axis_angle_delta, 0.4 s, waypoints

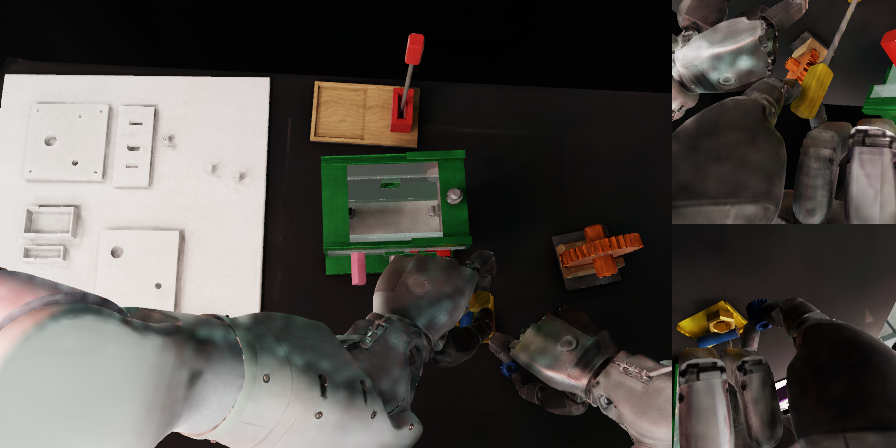R 285 -167 55, -8 16 -98, -92 -40 1, 12, tips -39 -87 194, -37 -103 193, -20 -78 101, 0 -78 92, 18 -85 81. L 352 -112 183, 3 -52 -85, 100 2 2, 16, tips -45 85 193, -43 109 193, -20 76 99, 0 77 93, 18 84 83. Camera 248 51 965, 24 0 -97, 0 -100 0

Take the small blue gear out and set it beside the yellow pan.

right position: -1.8 6.2 -0.7; rotation: 0.13 0.06 0.99 6.8; gripper: 0.4; thumb: 0.0 0.0 0.0
left position: 0.0 0.0 0.0; gripper: 0.0; thumb: 0.0 0.0 0.0; index: 0.0 -0.1 0.0
